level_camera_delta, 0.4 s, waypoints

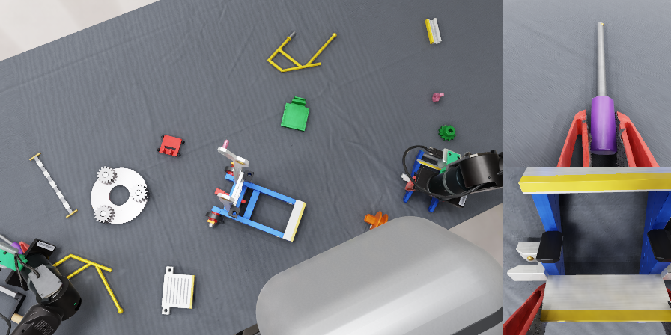R 413 894 150, 1 100 3, 92 0 -39, 72. L -545 912 19, -72 54 43, 51 0 86, 16. Camera 923, 0 97 23, 100 0 0

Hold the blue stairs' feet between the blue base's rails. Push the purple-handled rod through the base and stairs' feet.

R459479505506481507460 L500500500500500500484
